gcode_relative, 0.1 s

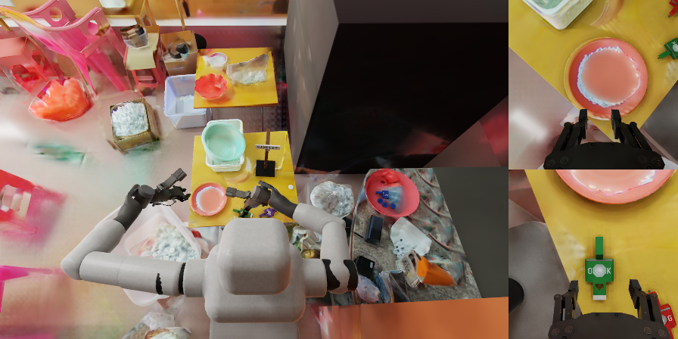R 379 47 80, 10 32 -94, 96 -29 0, 63. L 425 320 193, 39 -43 -81, -74 -68 0, 30. Camera -83 4 1414, 46 -1 -89, -2 -100 0

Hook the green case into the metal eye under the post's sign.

T1 G91 G1 X-0.4 Y2.4 Z-3.2 A0.0 B0.0 C0.0 S63.7
T2 G91 G1 X0.3 Y5.0 Z2.7 A0.3 B0.1 C0.4 S29.8
